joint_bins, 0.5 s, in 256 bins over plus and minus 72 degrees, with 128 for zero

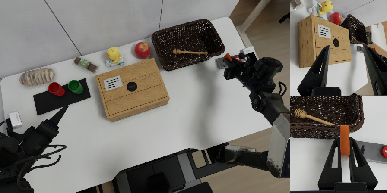R joints -21 91 -46 -11 20 -12, 366 -419 157, 88 2 -47, 2 -100 0, 10. L joints -5 84 -78 24 -32 -45, 319 206 295, 69 -62 -38, -9 -59 80, 45. Camera 132 9 855, 26 -9 -96, -31 -95 0

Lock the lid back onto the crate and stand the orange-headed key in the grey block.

126 143 131 108 117 135 0 128 128 128 128 128 128 128
